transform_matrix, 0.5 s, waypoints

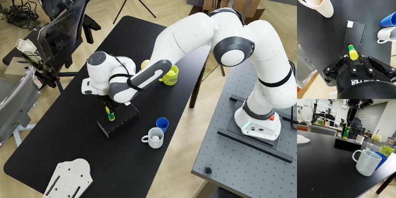R 631 299 178, 1 0 -100, -97 26 -1, 31. Camera 203 752 1156, 24 -50 -83, -90 -44 0
matrix: -0.255 -0.967 0.006 0.631 -0.967 0.255 -0.002 0.299 0.000 -0.006 -1.000 0.178; gripper: 0.031

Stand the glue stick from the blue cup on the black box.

matrix: -0.249 -0.969 -0.006 0.629 -0.969 0.249 -0.003 0.306 0.005 0.005 -1.000 0.174; gripper: 0.000
